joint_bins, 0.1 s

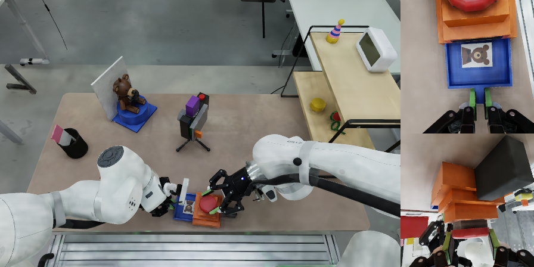R joints 70 -19 -34 -158 70 134 50, 236 -39 89, -30 76 -57, -93 -37 0, 55. L joints -32 -19 -15 -162 -42 151 88, 253 90 21, -5 -34 -94, -99 15 0, 14. Camera -2 3 879, 53 -2 -85, 0 -100 2

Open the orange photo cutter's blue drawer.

128 128 128 128 128 128 128 46 128 127 129 127 128 127 129 0
